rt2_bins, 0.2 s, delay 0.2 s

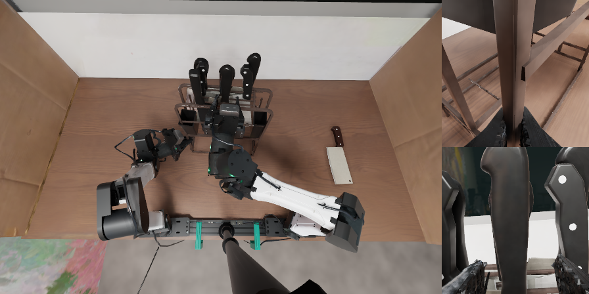R 305 17 453, 98 -9 18, -9 -100 0, 46. L 334 157 141, 52 -81 -26, -84 -54 0, 11. Camera -8 39 895, 38 -1 -93, 0 -100 1

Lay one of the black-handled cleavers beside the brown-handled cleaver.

0 131 127 128 128 128 128 130 128 128 128 128 128 128 255
